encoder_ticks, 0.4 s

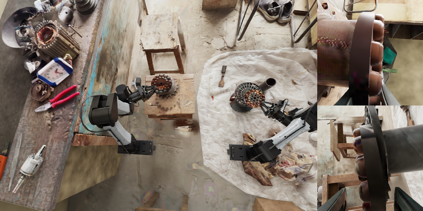R joints -55 190 116 -63 -78 -47, 319 -483 -208, 71 69 -15, -11 -9 -99, 50. L joints 9 111 25 62 71 -68, 331 201 85, 44 -88 -14, 7 -12 99, 24. Camera 2 1 945, 25 19 -95, 5 -98 -18
1417,4210,3366,1328,1163,1509,50,2147,3308,2333,2748,2851,1277,24

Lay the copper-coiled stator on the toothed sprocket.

1422,4205,3333,1372,1156,1536,10,2147,3308,2333,2748,2851,1277,0
